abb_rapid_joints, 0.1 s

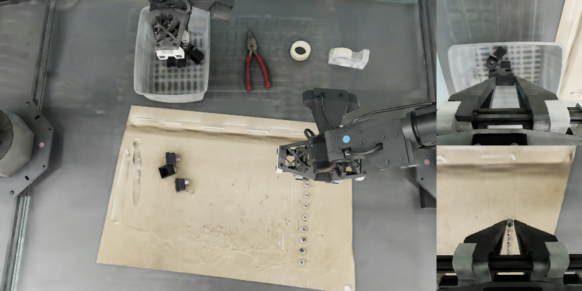R joints 6 4 37 0 49 100, -33 -164 45, 1 0 -100, -6 -100 0, 8. L joints 31 13 8 -3 63 31, 208 95 121, 1 -12 -99, -100 -1 -1, 25. Camera -168 -18 788, 24 5 -97, 4 -100 -4
T_ROB_R: MoveAbsJ [5.7,3.9,37.0,-0.4,48.8,100.1], vmax, fine, tool0;
T_ROB_R: g_MoveTo 7.6;
T_ROB_L: MoveAbsJ [30.7,13.3,7.6,-3.2,62.9,31.4], vmax, fine, tool0;
T_ROB_L: g_MoveTo 25.3;

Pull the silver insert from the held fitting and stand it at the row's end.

T_ROB_R: MoveAbsJ [5.7,6.0,37.7,-0.3,46.1,100.2], vmax, fine, tool0;
T_ROB_R: g_MoveTo 0.0;
T_ROB_L: MoveAbsJ [30.3,15.7,9.8,-3.3,58.4,31.4], vmax, fine, tool0;
T_ROB_L: g_MoveTo 0.0;
